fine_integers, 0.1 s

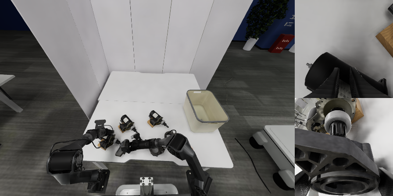R 212 169 47, 2 89 -45, 66 -35 -66, 82. L 297 345 95, 49 7 -87, 13 -99 -1, 13. Camera -99 9 913, 69 3 -72, 5 -100 2
21182,16894,4732,-19417,-7250,-4673,8204,29656,34456,9528,-29922,-1887,-7961,1311

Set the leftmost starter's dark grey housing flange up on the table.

20667,15792,6472,-18924,-7136,-4925,4134,28947,34363,8849,-30109,-1903,-7431,1235
